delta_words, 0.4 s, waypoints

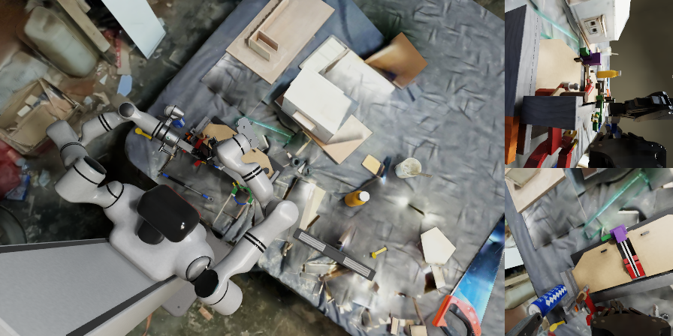R -132 1167 268, -27 94 20, 45 31 -84, 5. L -148 1171 228, 82 33 -47, 27 -94 -19, 12. Camera 1321, 0 98 17, 100 0 0

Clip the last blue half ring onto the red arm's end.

R right 1 tipaway 0 close 5 L right 6 down 4 near 4 tipaway 0 close 12
